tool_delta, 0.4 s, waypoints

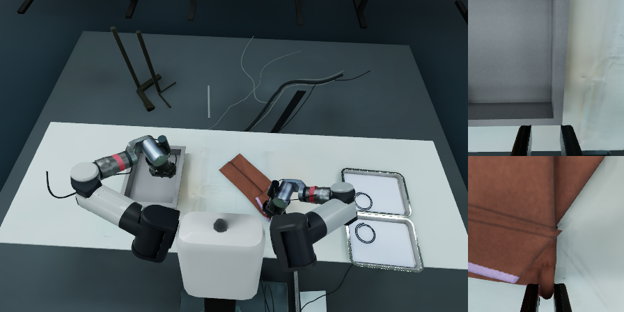R 204 1314 354, -12 98 -17, 81 0 -58, 11. L -315 1137 503, 0 100 0, 100 0 -6, 25. Camera 1343, 1 88 47, 100 -1 0

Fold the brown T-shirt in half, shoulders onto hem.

R480528441501489502489 L500500500500500500501
